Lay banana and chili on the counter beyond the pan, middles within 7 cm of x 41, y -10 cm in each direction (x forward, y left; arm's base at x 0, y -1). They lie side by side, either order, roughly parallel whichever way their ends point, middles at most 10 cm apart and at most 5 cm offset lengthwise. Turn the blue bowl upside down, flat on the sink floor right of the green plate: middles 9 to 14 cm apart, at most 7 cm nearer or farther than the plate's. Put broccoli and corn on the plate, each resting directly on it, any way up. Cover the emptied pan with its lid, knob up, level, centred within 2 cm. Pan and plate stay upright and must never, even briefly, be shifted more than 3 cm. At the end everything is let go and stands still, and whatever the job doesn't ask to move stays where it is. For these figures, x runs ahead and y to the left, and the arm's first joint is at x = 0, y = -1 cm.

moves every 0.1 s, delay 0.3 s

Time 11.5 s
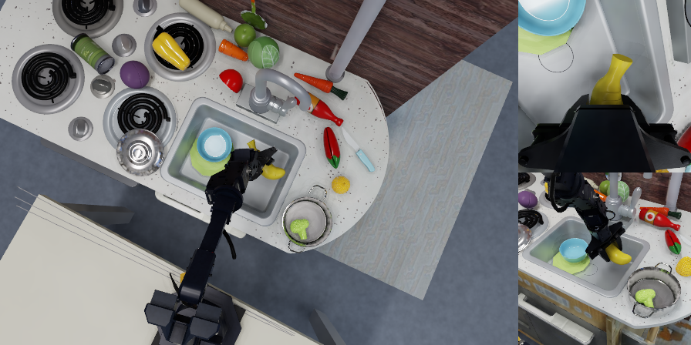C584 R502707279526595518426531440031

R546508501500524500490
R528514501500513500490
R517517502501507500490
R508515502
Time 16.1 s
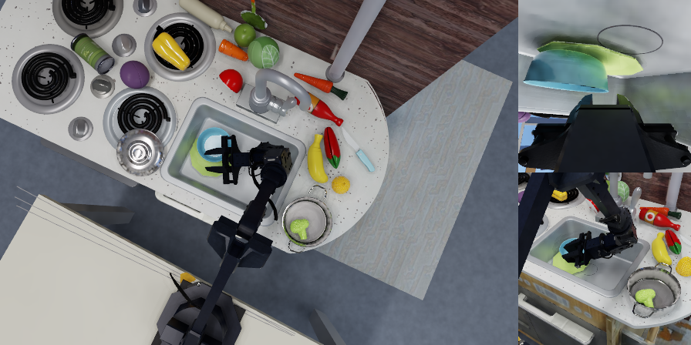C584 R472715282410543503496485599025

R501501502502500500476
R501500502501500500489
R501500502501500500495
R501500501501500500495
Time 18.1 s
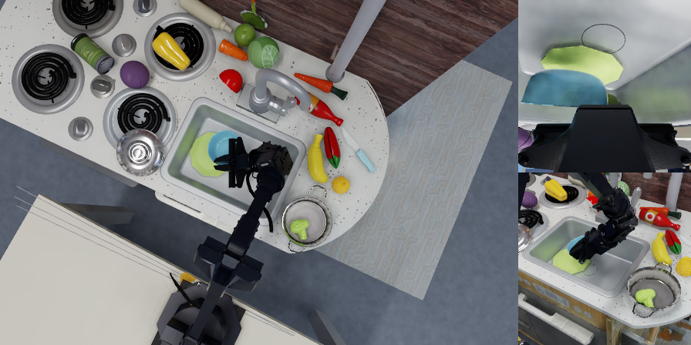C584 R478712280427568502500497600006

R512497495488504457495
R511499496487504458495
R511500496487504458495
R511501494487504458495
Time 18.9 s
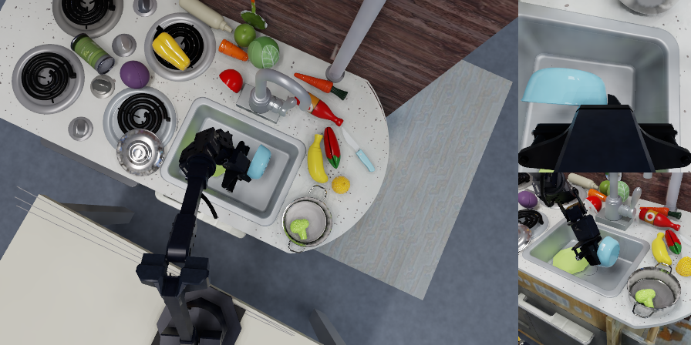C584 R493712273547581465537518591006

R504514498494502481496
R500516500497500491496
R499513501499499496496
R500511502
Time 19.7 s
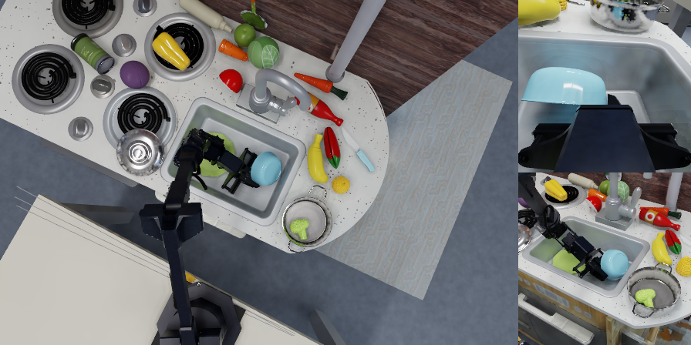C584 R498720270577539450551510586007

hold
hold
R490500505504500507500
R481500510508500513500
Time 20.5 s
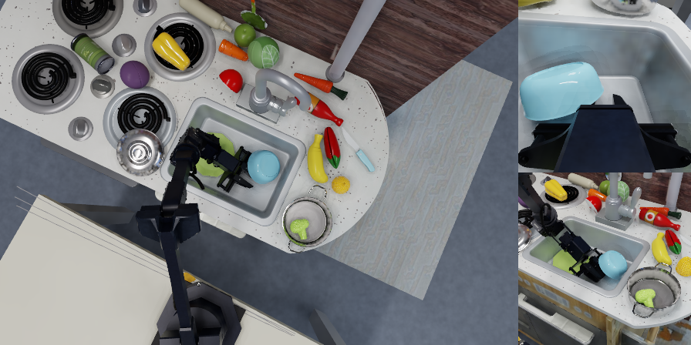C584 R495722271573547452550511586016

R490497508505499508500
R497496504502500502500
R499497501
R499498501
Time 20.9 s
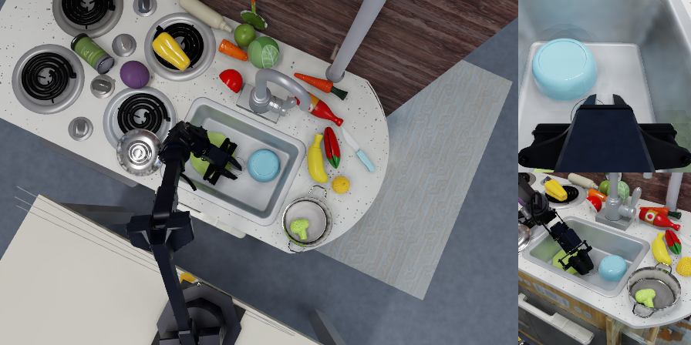C584 R486722277561568460547509588016

R499497501
R499497501
R500498501
R500498501
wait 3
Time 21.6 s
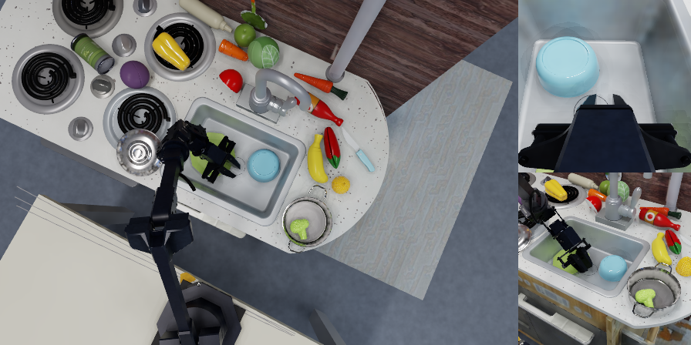C584 R485722277560570461547508588016

hold
R500496497
R501492495498500499500
R504479495497499501500
R506470494497497504500
R517463487495487512533
R527461480492478519533
R537466472491475524520
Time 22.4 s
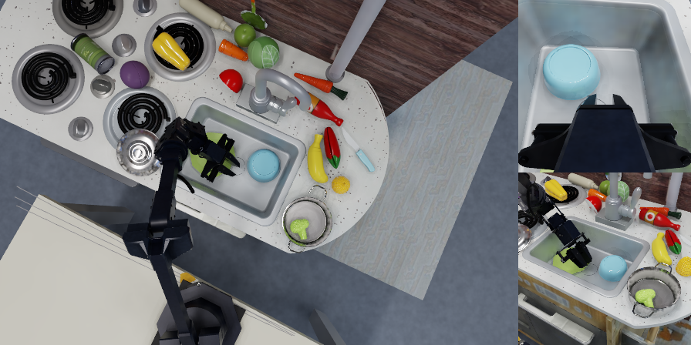C584 R485716278560571463544510589016

R540472468490473526500
R540478467490474525500
R538481470491475524500
R539482470491477521500
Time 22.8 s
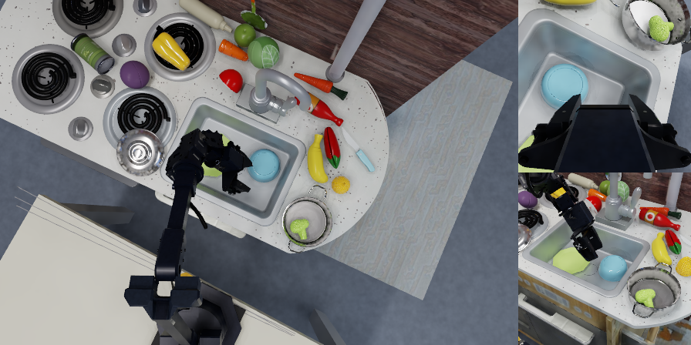C584 R494701270549583472500531595049

R539482470491479520500
R533487472493485516500
R528492476495491511500
R519499484496495507500
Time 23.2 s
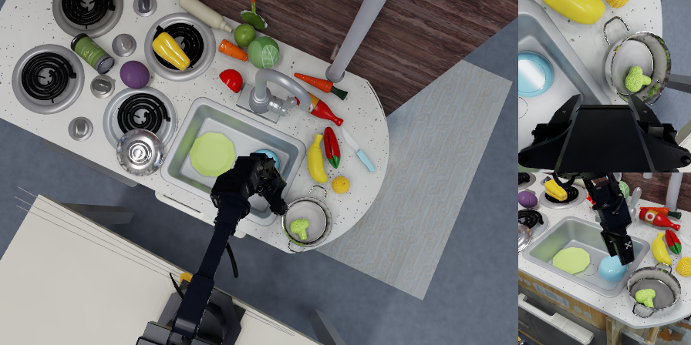C584 R509693259529592475448537577049

R514504487496498505500
R507512490496497505500
R504518493497497505500
R501515495498498504500
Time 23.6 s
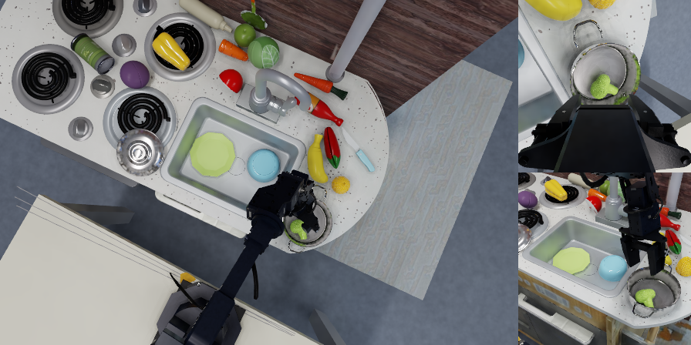C584 R518690252519594473431533565049

R501507497
R501503496
R501503496
R501504497
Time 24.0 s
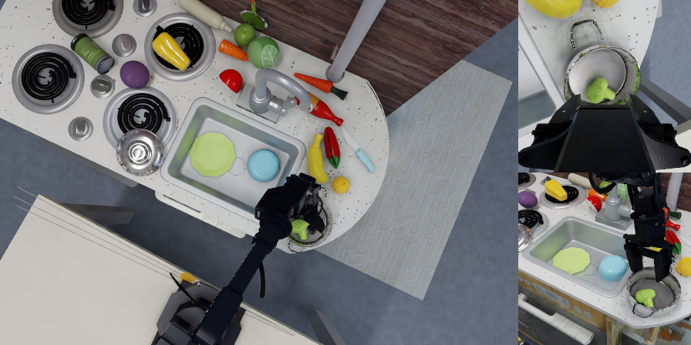C584 R520693251516595472427531561049

R500504497
R500503497
R500502498
hold
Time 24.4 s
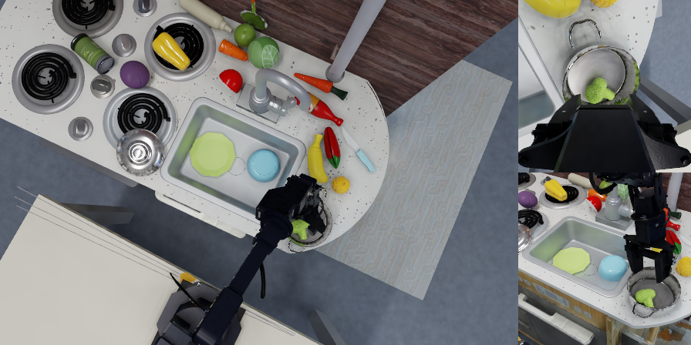C584 R520694250516595472427531561049

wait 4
R500503498505500504500
R500506497510500509500
R502506494512502511500
R503506494512502512500
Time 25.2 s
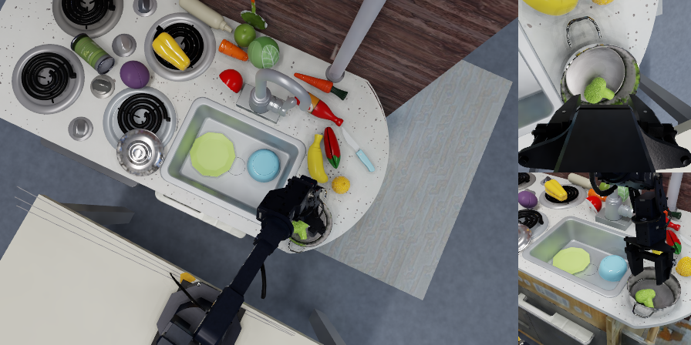C584 R520695250514595473426529561049

R502506495509502509500
R501507495506502506500
R500509497503501504500
R500511497
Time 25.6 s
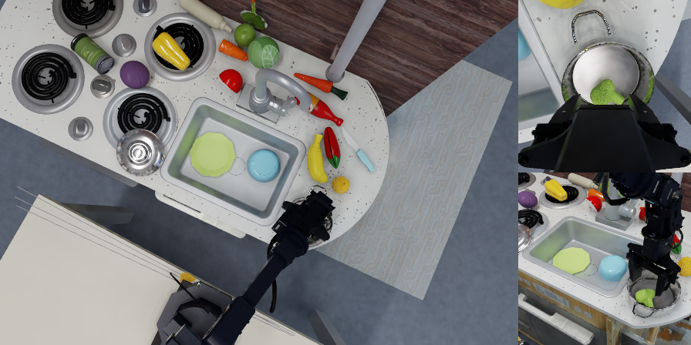C584 R520699248497599487423506564049

R500514498
R500517499
R499514500
R499510500
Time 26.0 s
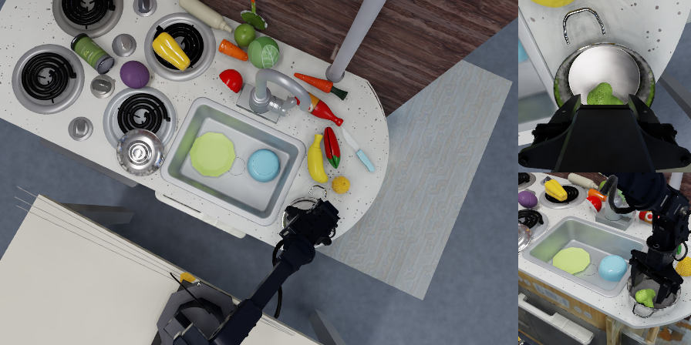C584 R520702247494599492424500565049

R499505500500500501460
R499502499500500501460
R499500500500500500460
R500500500500500500460
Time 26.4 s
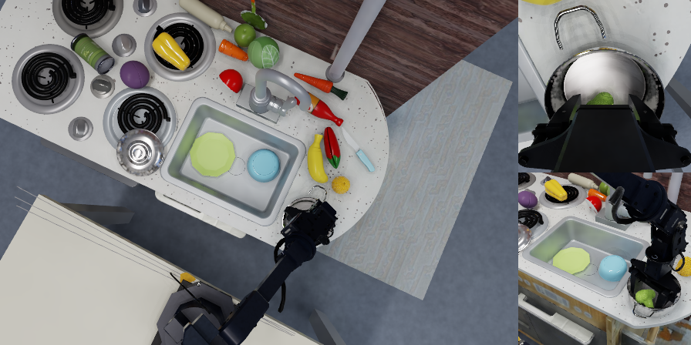C584 R520707247493599492424500565049

R499501500500500500460
hold
hold
hold
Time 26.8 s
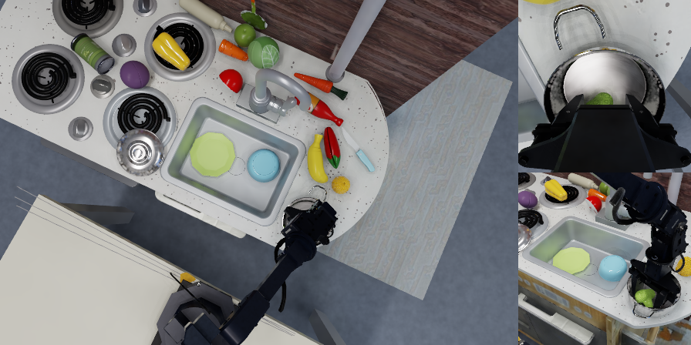C584 R520707247493599492424500565043

hold
R501492504
R502484509501501499490
R505468514501495498490
R508456517501489498490
R498460527502484497490
R484471532502481498490
R462495535500472499490
R449512537500464499490
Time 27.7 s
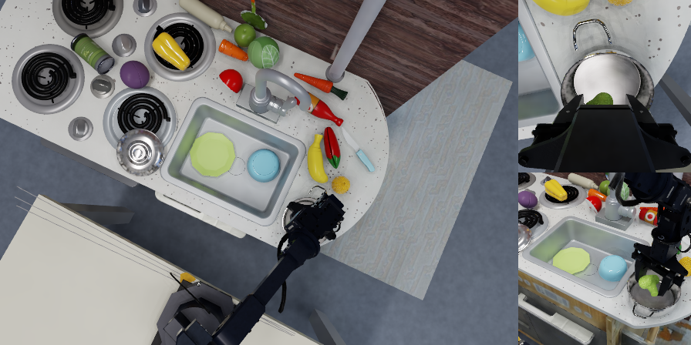C584 R521697251492599491420499560043

R442523536500459500490
R441529532499457500490
R442531532499458500490
R442530534500459500490
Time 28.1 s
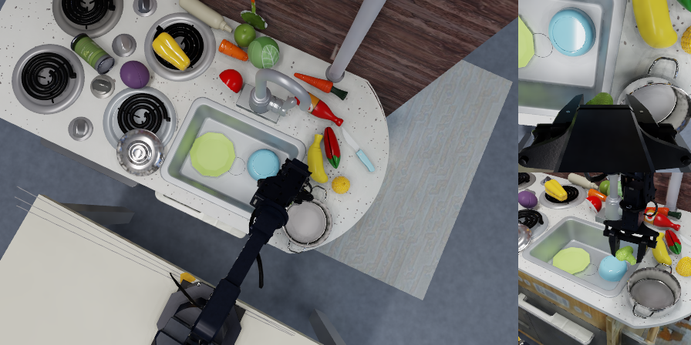C584 R507696265497600491403499523043

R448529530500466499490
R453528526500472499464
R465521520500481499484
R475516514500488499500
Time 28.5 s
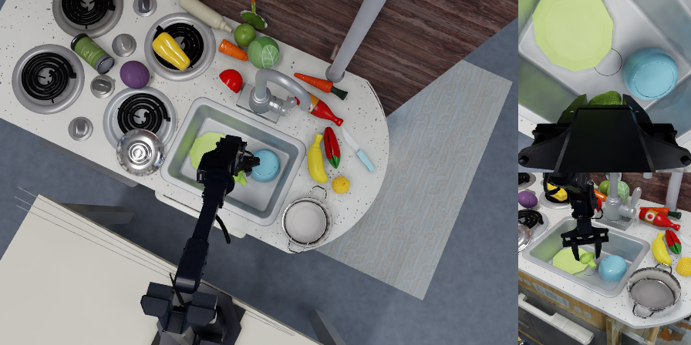C584 R485709276502599490405499467027

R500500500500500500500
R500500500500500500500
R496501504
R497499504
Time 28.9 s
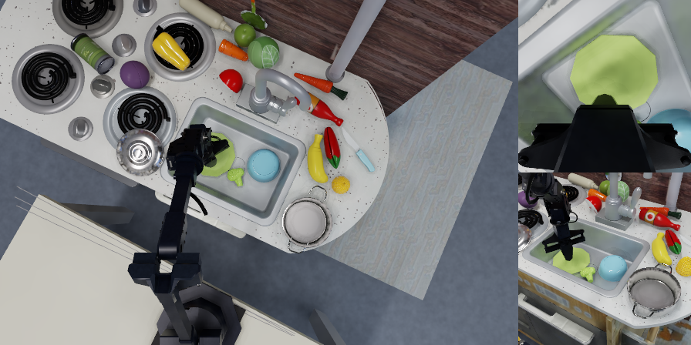C584 R473718282505599490415499447000

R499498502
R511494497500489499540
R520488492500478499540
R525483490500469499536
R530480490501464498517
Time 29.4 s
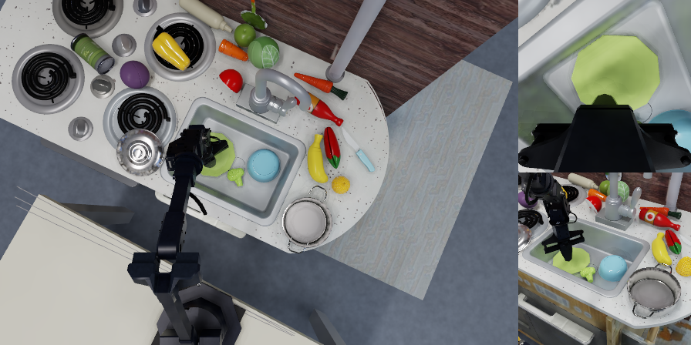C584 R473718282505599490418499443005

R524483491501475498505
R517487493501486499500
R510492498501493499500
R505494501
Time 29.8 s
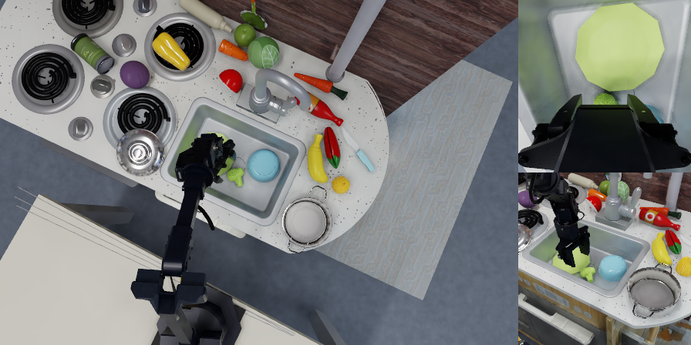C584 R482713277510599493452498412047

R502495502
R501495503
R502496503
R502497502
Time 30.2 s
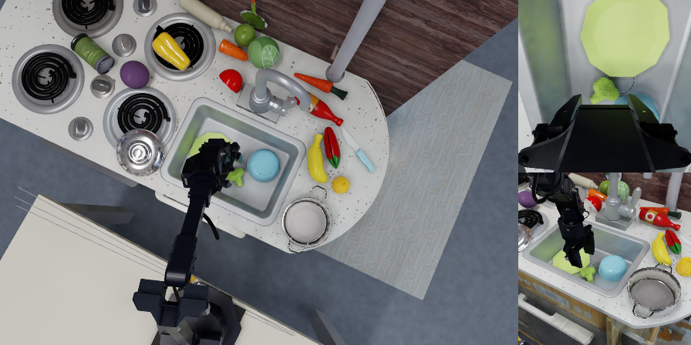C584 R485712276511599494460498408047

R501497501
R501498501
R501498501
hold
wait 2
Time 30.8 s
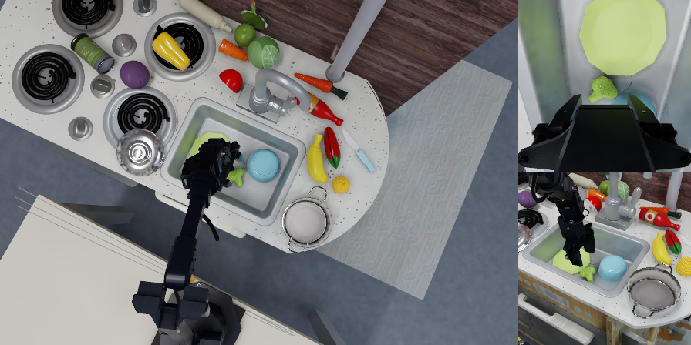C584 R485711276511599494460499408047

hold
R500514499499501500500
R501528498
R500532497
R500532495497502500500
R500524496497502500500
R499517496
R500510498499501500460
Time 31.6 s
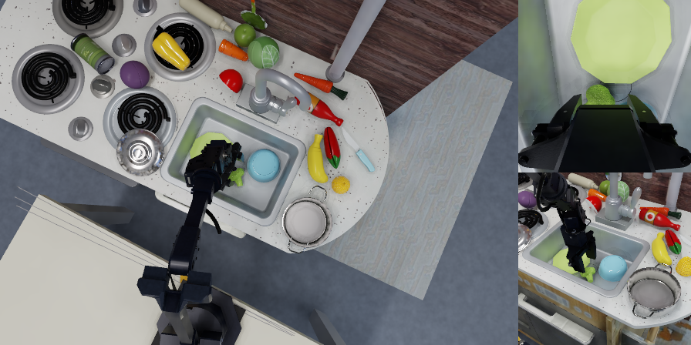C584 R485717277512599496461501408047

R500505498499500500460
R499503499500500500466
R499504498499501500466
R500503499499501500466
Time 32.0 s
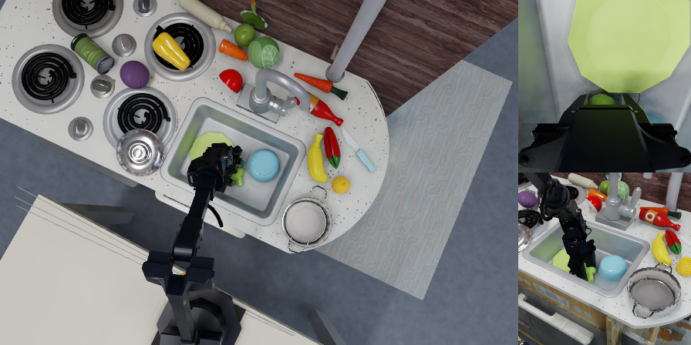C584 R486723276512599494460499408035

R499503498
R499503498
R499503499
R500502499
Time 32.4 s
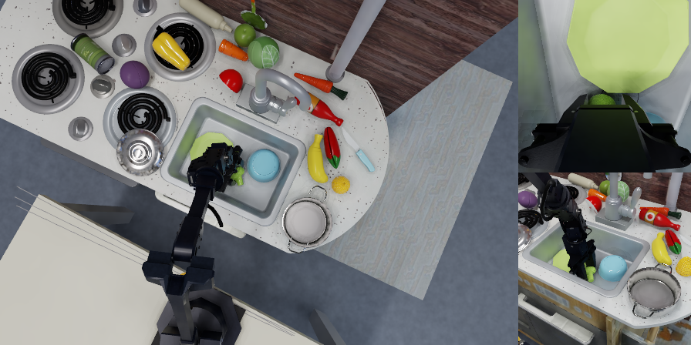C584 R486723276512599495460500408035

hold
R499502498
hold
R500494502501500500490
R499488506
R496480508501498501490
R493472510501496501490
R485474523502491500490
R478480533503486500490
R471489534502484501490
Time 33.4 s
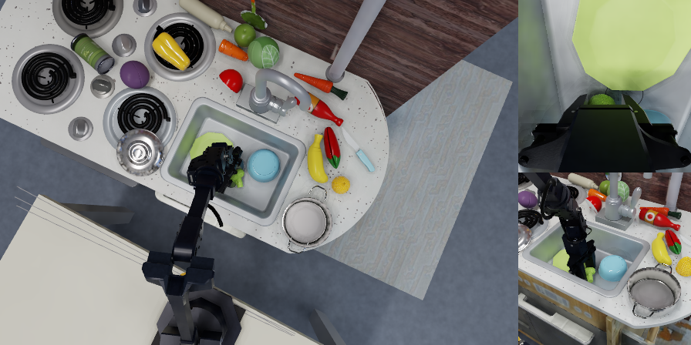C584 R486721275512599490459496409035

R471494532502484501490
R477500524501488500490
R482502519501492500490
R490506512502495500490
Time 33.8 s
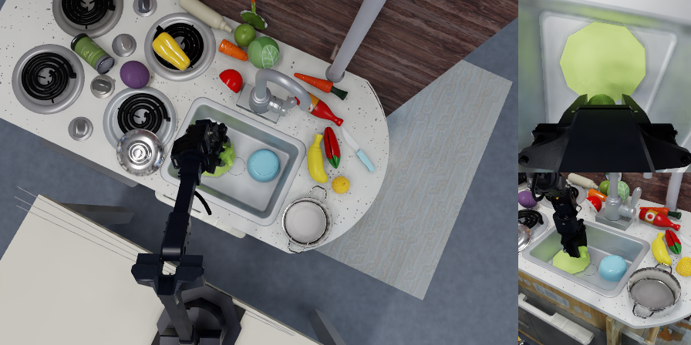C584 R479715287513599495475498403035

R496509507503498500490
R498509503
R498506503
R498501503501499500514
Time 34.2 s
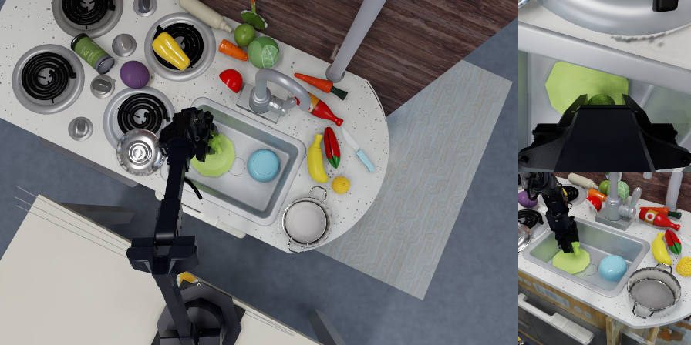C584 R473718292514599495483497401035

R498497503501499500512
R499495503502499500510
R498495503
R499495503
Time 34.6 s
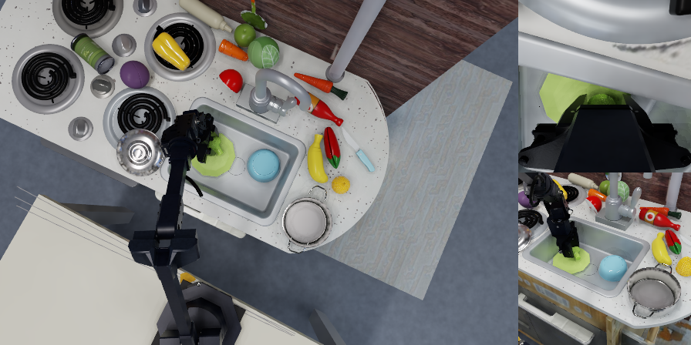C584 R473722292513599495484497401040

R498495503
R499496503
R499497503
R499498501
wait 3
R500493501
R500487501500498500500
R500481500500499500500
R500479499500501501500
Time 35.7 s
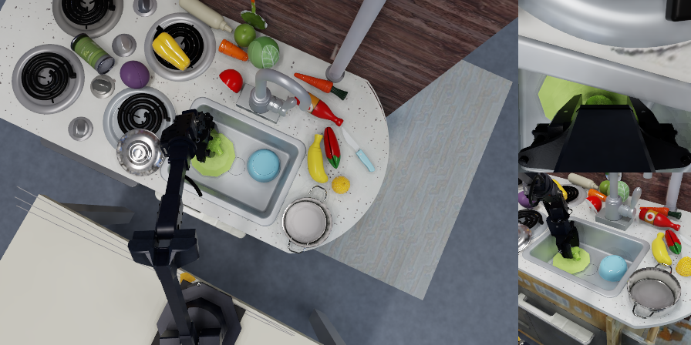C584 R473722293513599496484498401046

R512480494499503501500
R525484488498504500500
R542482483498506499510
R556479478498508499510
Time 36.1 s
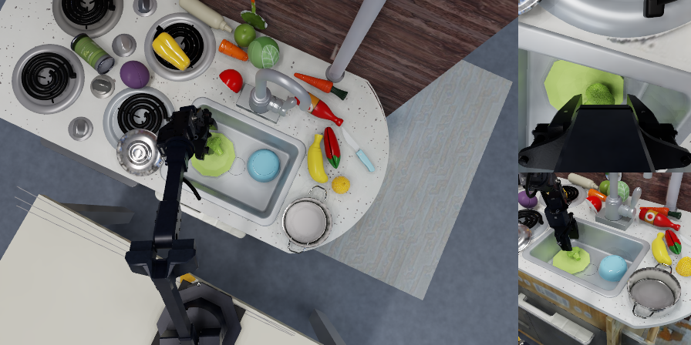C584 R473716293513599497485500401046

R563478476498511499506
R564479475498512498500
R564480476499512498500
R563479477500513499500
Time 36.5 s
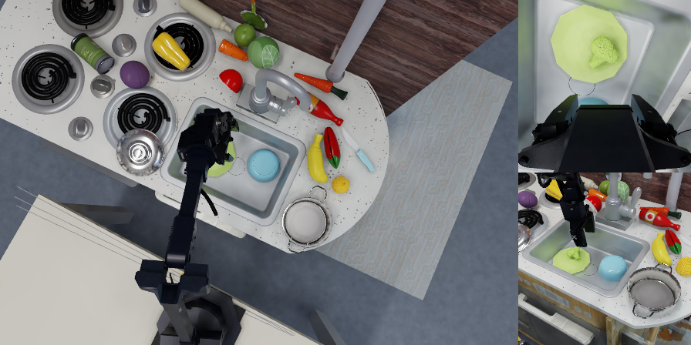C584 R487706289514599497480500402055

R563483476499512499500
R563486475498512499500
R554489477498510500494
R544493480499508500494
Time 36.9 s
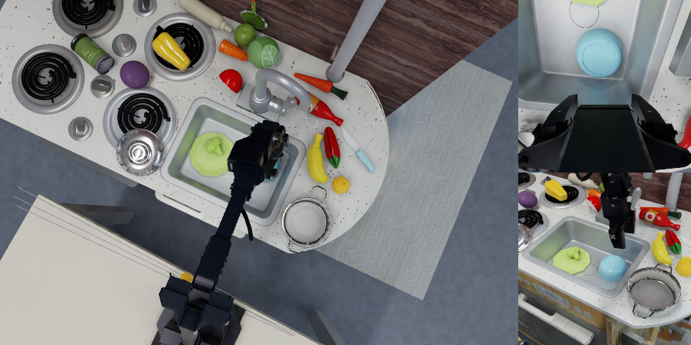C584 R511699280515599493467498406056

R531499485499505500500
R522504489498503501500
R513512492498503501500
R506519493498504501500
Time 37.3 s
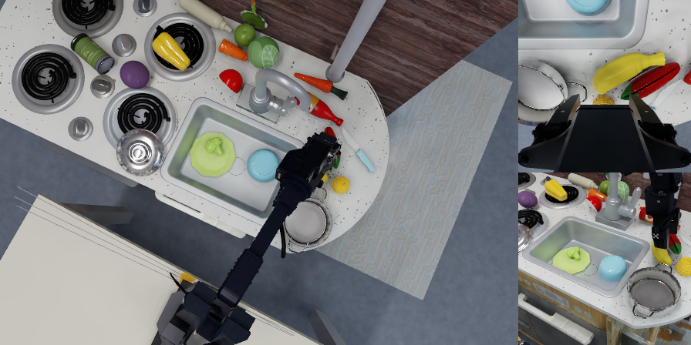C584 R531693274517598492457500410050

R503514494498503501500
R502508495
R501505496
R501504497
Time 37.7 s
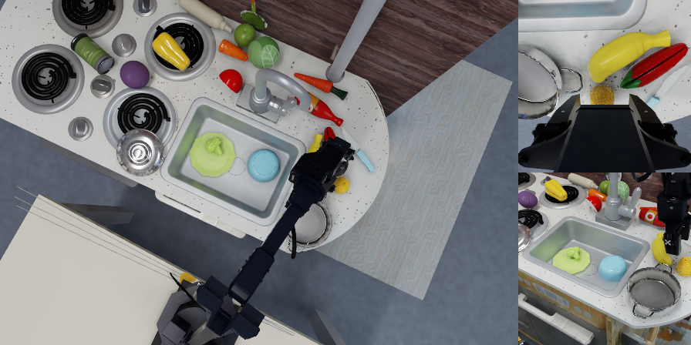C584 R535695272517598491455499411050

R502504496
R501504496
R500502498
hold
hold
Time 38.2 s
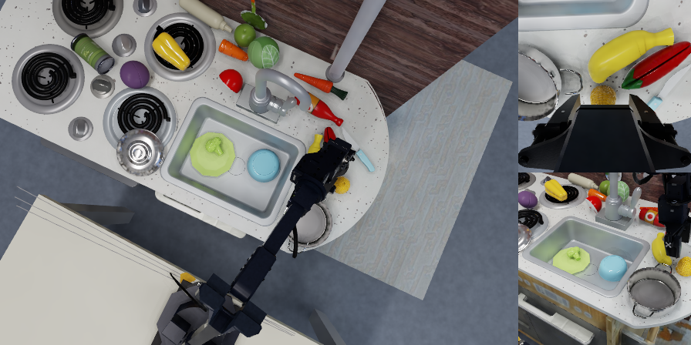C584 R536696272516598490454499411050

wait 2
R507503498504500505500
R514507496507499509500
R515511495507500509500
R513512496506501508500
R505516498504500506500
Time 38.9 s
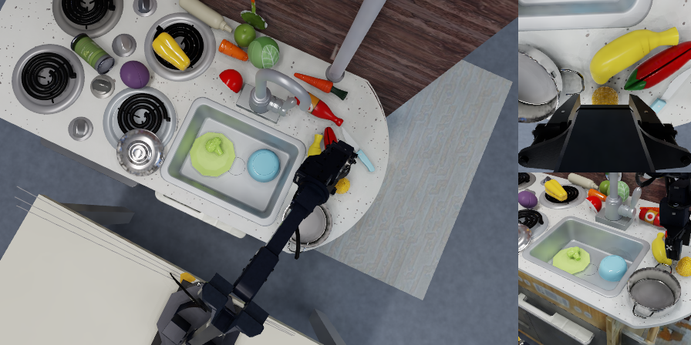C584 R536698271512599492455498411050

R501521499502500504500
R499517500
R499512501
R499506501501499501460
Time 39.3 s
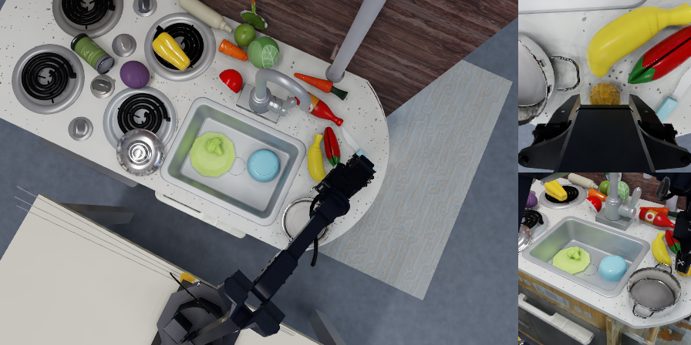C584 R541704269502600498454499411050

R499502501501499501460
R500500500501500500464
R500500500501500500464
R500500501501500500464
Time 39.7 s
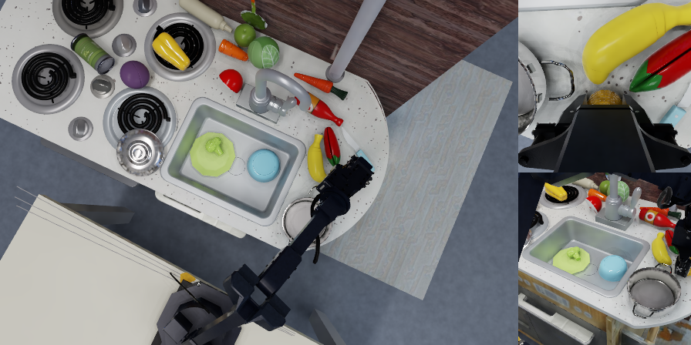C584 R541708269500600499454499411037

hold
hold
hold
hold
hold
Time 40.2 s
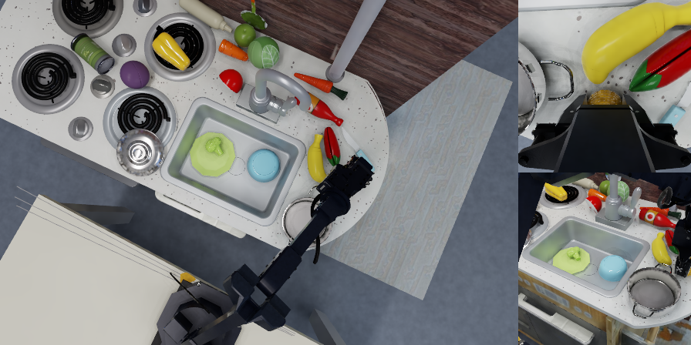C584 R541708269500600499454499411037

hold
R501491501
R503482502501500499490
R498468505501496498490
R493458507501492499490
R476461510502486498490
R460472511502482498490
R442488514500473498490
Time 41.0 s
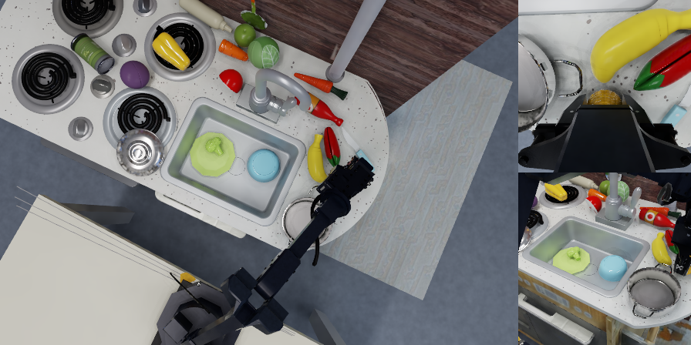C584 R540704268498600497456497410037

R435499516500467498490
R434506515500465499490
R435509515500464499490
R435515515500463499490
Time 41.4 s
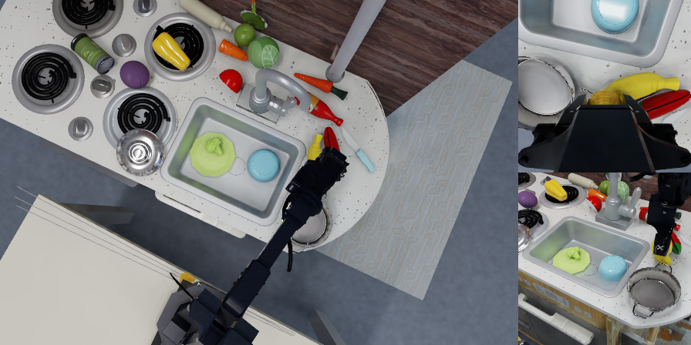C584 R524696272500600499483499401037

R434519513499463499490
R438521512499466499490
R441523511499469500490
R453522509499476500490
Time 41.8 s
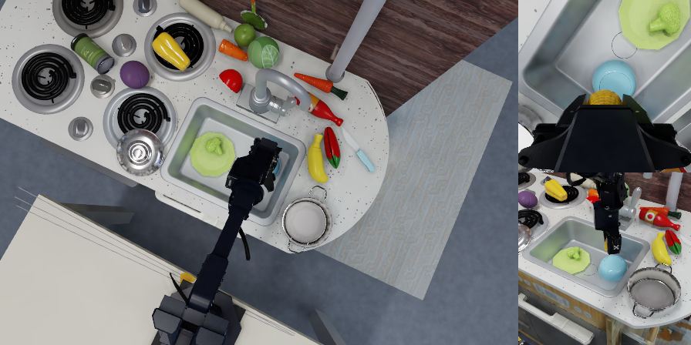C584 R498702277500600500533500405037

R464522506499483499490
R476520505500488499490
R483520502499490499490
R491520501499493499490
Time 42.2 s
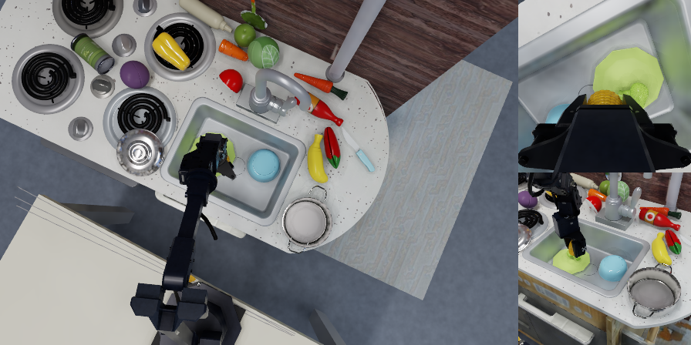C584 R478711281500600500565500424037

R495520501499495499490
R498516500499497500490
R498512500
R499505502501499499514
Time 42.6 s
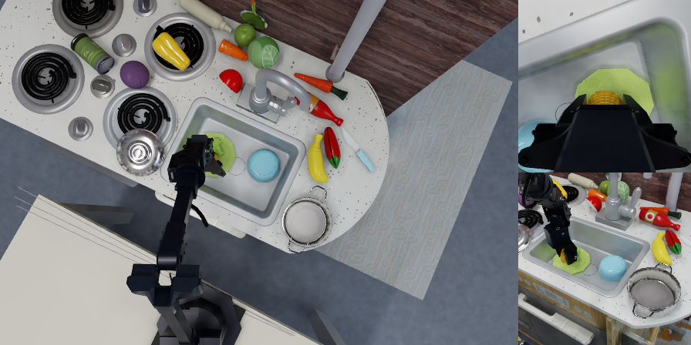C584 R472719282500600500572500431037

R499501501500499499512
R498499502500499500510
hold
hold
